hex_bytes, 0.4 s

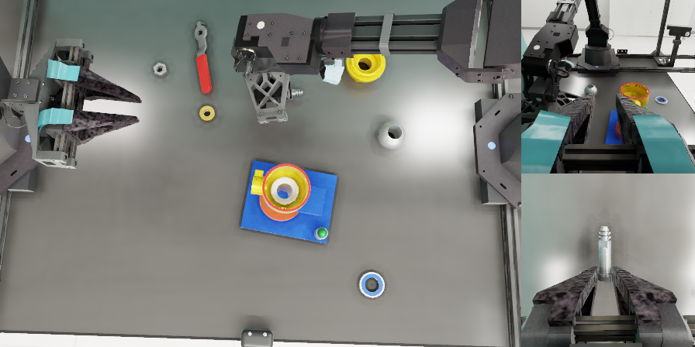R 38 774 286, 22 98 0, 5 -2 -100, 15. L -153 542 178, 100 -1 -7, -7 -3 -100, 21. Camera 811, 1 98 18, 100 -1 0

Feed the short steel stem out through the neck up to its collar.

8308A87458147ED581FFF59D8DA96E7A27D8824ADB
